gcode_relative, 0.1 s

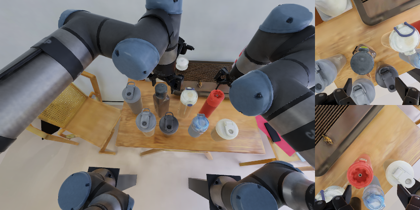R 373 -252 267, 0 0 -100, -75 -66 0, 85. L 377 7 302, 0 0 -100, -42 -91 0, 81. Camera 71 -2 752, 45 6 -89, 6 -100 -3

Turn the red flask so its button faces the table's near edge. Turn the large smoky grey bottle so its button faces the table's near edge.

T1 G91 G1 X1.4 Y0.7 Z-0.7 A0.0 B0.0 C-0.3 S85.0
T2 G91 G1 X1.4 Y0.2 Z-1.4 A0.0 B0.0 C-0.1 S80.2
